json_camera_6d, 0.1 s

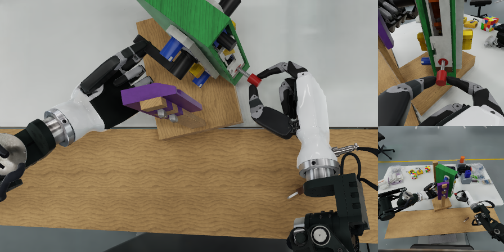R 101 -69 726, -74 -44 51, 54 -84 7, 14, tips -4 119 202, -4 154 207, -13 120 143, -34 125 144, -52 130 146. L -61 -117 673, 66 -69 -29, 24 -18 96, 17, tips 11 117 205, 12 154 209, 20 119 144, 41 125 145, 59 131 146. Camera 859, -21 -8 -97
{"right": {"position": [0.101, -0.069, 0.726], "rotation": [-0.394, -0.326, -0.859, 0.540, -0.839, 0.071], "gripper": 0.014, "thumb": [-0.004, 0.119, 0.202], "index": [-0.004, 0.154, 0.207], "middle": [-0.013, 0.120, 0.143], "ring": [-0.034, 0.125, 0.144], "little": [-0.052, 0.130, 0.146]}, "left": {"position": [-0.061, -0.117, 0.673], "rotation": [0.712, 0.701, -0.045, 0.236, -0.179, 0.955], "gripper": 0.017, "thumb": [0.011, 0.117, 0.205], "index": [0.012, 0.154, 0.209], "middle": [0.020, 0.119, 0.144], "ring": [0.041, 0.125, 0.145], "little": [0.059, 0.131, 0.146]}}

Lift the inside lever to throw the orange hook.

{"right": {"position": [0.095, -0.072, 0.727], "rotation": [-0.395, -0.322, -0.860, 0.535, -0.842, 0.070], "gripper": 0.000, "thumb": [-0.004, 0.119, 0.202], "index": [-0.004, 0.154, 0.208], "middle": [-0.013, 0.120, 0.143], "ring": [-0.034, 0.125, 0.144], "little": [-0.052, 0.130, 0.146]}, "left": {"position": [-0.061, -0.117, 0.673], "rotation": [0.713, 0.700, -0.044, 0.235, -0.179, 0.955], "gripper": 0.000, "thumb": [0.011, 0.116, 0.205], "index": [0.012, 0.155, 0.209], "middle": [0.020, 0.119, 0.144], "ring": [0.041, 0.125, 0.145], "little": [0.059, 0.131, 0.146]}}
